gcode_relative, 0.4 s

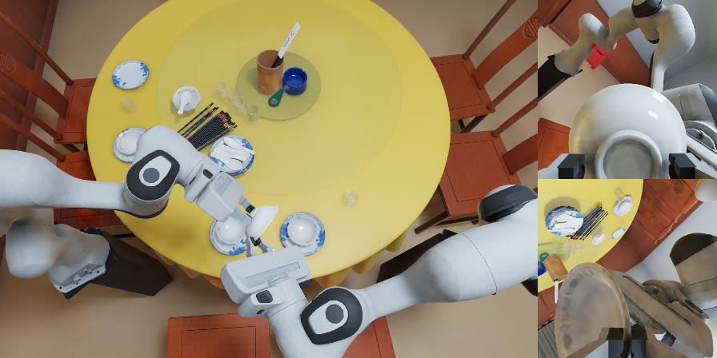R -63 38 520, 89 45 -11, -32 76 56, 5. L 6 54 507, -53 -78 -34, -58 4 81, 59. Camera -225 -5 1264, 39 2 -92, 1 -100 -1

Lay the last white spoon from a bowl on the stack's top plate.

T1 G91 G1 X0.0 Y0.0 Z0.0 A0.0 B0.0 C0.0 S0.0
T2 G91 G1 X1.3 Y-1.1 Z0.3 A-0.1 B-0.1 C0.2 S41.1
